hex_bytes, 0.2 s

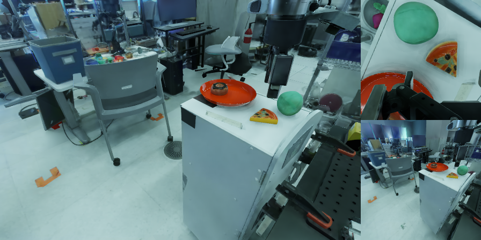R 226 208 413, 4 100 -2, -31 0 -95, 88. Camera 687, -1 59 81, 100 2 0

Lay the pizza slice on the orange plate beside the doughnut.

7F57F87F880280380700A
